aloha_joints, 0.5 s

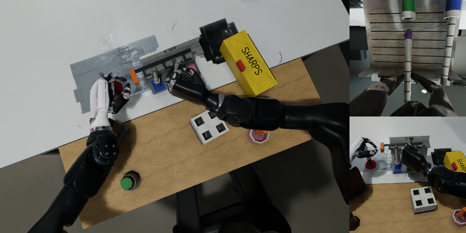R joints -62 -23 70 10 -109 10 13, 581 40 156, 99 -1 -14, 1 100 -1, 9, tips 5 103 174, 7 134 190, -8 97 125, -27 96 127, -46 99 126. L joints -68 53 -81 5 -50 13 35, 576 187 170, 34 -90 -28, 94 29 20, 6, tips 36 104 155, 39 137 163, 38 104 105, 57 107 99, 74 111 95. Camera 339 122 841, 15 -5 -99, -30 -95 0
[-1.186, 0.928, -1.422, 0.089, -0.864, 0.218, 0.614, 0.06, 0.036, 0.104, 0.155, 0.039, 0.137, 0.163, 0.038, 0.104, 0.105, 0.057, 0.107, 0.099, 0.074, 0.111, 0.095, -1.079, -0.397, 1.229, 0.183, -1.894, 0.171, 0.219, 0.10, 0.005, 0.103, 0.174, 0.007, 0.134, 0.190, -0.008, 0.097, 0.125, -0.027, 0.096, 0.127, -0.046, 0.099, 0.126]

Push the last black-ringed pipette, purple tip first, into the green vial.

[-1.186, 0.928, -1.422, 0.089, -0.864, 0.218, 0.614, 0.04, 0.036, 0.104, 0.155, 0.039, 0.137, 0.163, 0.038, 0.104, 0.105, 0.057, 0.107, 0.099, 0.074, 0.111, 0.095, -1.052, -0.365, 1.182, 0.254, -1.875, 0.111, 0.169, 0.00, 0.005, 0.103, 0.174, 0.007, 0.134, 0.190, -0.008, 0.097, 0.125, -0.027, 0.096, 0.127, -0.046, 0.099, 0.126]
